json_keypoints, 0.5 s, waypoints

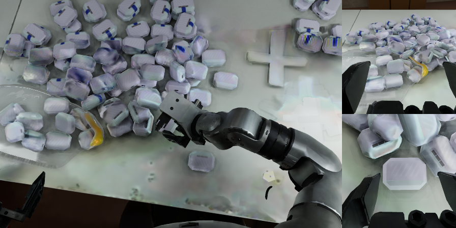R 274 -4 40, 37 47 -80, 80 -60 1, 66. L 164 276 181, 90 -35 -27, -36 -93 3, 81. Camera 83 15 732, 28 -2 -96, -8 -100 0
{"right": {"points": [230.6, -60.6, 136.7, 240.1, 21.6, 39.7, 308.9, -30.0, 40.9]}, "left": {"points": [56.4, 318.1, 213.9, 145.9, 228.7, 182.6, 181.9, 323.4, 179.4]}}

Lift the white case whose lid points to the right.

{"right": {"points": [228.1, -59.8, 113.3, 236.3, 22.2, 16.2, 305.0, -28.9, 16.5]}}
